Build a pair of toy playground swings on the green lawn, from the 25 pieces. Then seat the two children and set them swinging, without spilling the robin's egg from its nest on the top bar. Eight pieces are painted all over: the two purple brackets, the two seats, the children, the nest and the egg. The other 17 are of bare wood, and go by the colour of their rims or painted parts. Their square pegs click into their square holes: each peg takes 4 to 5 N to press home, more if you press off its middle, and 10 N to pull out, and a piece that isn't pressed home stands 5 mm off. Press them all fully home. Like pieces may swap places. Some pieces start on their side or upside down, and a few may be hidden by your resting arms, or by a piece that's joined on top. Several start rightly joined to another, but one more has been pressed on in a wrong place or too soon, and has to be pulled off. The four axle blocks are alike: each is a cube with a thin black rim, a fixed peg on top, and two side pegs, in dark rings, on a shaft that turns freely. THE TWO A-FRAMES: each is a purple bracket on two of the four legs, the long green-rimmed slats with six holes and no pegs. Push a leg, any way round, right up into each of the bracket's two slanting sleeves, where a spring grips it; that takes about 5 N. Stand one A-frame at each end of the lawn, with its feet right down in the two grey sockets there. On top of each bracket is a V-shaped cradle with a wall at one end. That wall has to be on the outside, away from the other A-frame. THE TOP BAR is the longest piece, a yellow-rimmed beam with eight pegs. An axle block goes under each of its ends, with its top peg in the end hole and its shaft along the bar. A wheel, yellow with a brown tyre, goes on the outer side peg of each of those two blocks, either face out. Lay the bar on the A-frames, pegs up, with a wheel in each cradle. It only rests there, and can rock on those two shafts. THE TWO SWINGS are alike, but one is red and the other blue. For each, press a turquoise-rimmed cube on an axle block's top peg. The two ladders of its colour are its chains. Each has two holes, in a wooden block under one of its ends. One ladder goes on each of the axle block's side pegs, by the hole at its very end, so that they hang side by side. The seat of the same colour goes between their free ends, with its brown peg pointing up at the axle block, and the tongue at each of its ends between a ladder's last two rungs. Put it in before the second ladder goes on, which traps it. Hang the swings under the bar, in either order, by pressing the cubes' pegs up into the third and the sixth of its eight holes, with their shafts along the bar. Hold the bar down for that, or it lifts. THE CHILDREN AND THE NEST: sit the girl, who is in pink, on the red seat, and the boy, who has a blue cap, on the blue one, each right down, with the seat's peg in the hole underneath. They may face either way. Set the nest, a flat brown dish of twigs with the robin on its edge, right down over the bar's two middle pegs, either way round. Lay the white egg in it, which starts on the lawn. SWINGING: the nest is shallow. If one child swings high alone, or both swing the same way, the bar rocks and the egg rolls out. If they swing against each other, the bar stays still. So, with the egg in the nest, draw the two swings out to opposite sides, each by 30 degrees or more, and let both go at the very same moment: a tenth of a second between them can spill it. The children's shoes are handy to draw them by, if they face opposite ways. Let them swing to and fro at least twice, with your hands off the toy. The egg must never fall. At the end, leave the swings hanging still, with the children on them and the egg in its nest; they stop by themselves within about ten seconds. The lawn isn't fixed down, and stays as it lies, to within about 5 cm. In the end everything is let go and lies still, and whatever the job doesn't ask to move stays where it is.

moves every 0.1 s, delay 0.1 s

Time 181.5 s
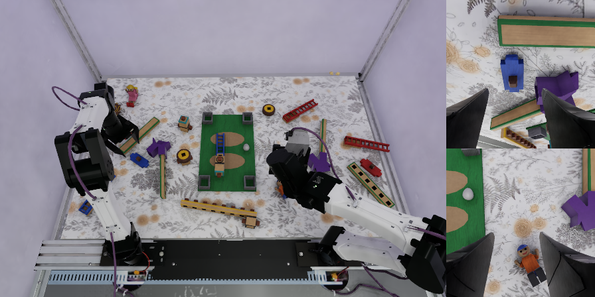C560 R548701356509549587599500489054 L411723379497600504560498580065

R546495502496498499500 L500498491495497498500
R542494501496496500500 L500498491495497498500
R532497500496494499500 L500498491495497498500
R532498500495494499500 L500498491495497498500
R531497500495493499500 L500498491496497498500
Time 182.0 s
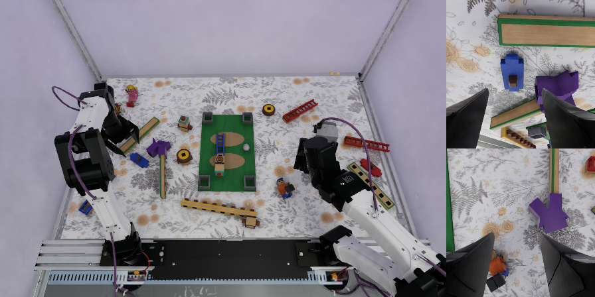C560 R567699358513555583599500485054 L411723379497600504560498580065

R526495501497494500500 L500498491496497498500
R522490502498493500500 L500498491496497498500
R516485504500492500500 L500498491496497498500
R516481506502493500500 L500498491495497498500
R516481507503495500500 L500498492496498498500
